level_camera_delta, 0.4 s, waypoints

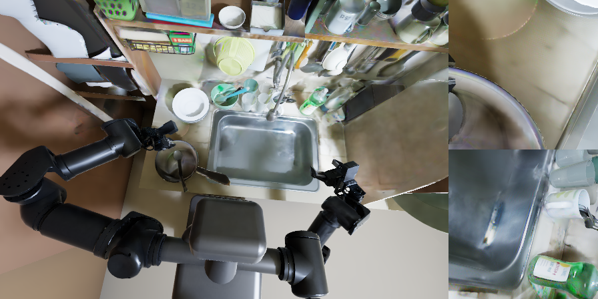R 476 799 148, -20 59 78, 96 -3 27, 107. L -257 849 252, 31 94 14, 41 0 -91, 10. Camera 925, 2 97 25, 100 -2 0

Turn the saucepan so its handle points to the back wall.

L450499477500447499490
